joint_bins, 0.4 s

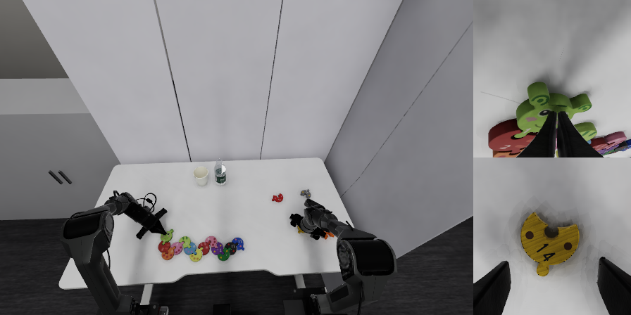R joints 0 94 -41 -14 33 46, 284 -334 38, 22 -12 -97, -59 -80 -4, 68. L joints 13 117 -65 -31 65 -9, 303 268 27, -19 -51 -84, 67 -69 27, 0. Camera -81 -15 880, 69 -4 -72, -5 -100 1

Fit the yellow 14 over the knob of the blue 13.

128 128 128 128 128 128 171 128 128 128 128 128 128 0
